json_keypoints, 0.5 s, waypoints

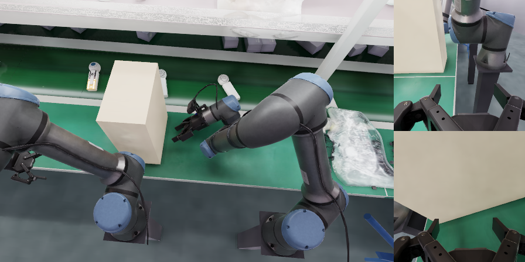R 374 164 63, -30 81 -51, 86 0 -50, 88. L 155 606 148, 0 -94 -34, -100 0 0, 88. Camera -91 40 1015, 46 2 -89, 8 -100 2
{"right": {"points": [409.9, 67.5, 123.7, 327.7, 164.4, 89.8, 420.7, 164.5, 35.5]}, "left": {"points": [154.3, 719.4, 188.9, 101.0, 606.3, 148.2, 208.6, 606.7, 148.4]}}

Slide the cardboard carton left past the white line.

{"right": {"points": [410.6, 91.4, 123.3, 328.4, 188.3, 89.4, 421.4, 188.4, 35.2]}}
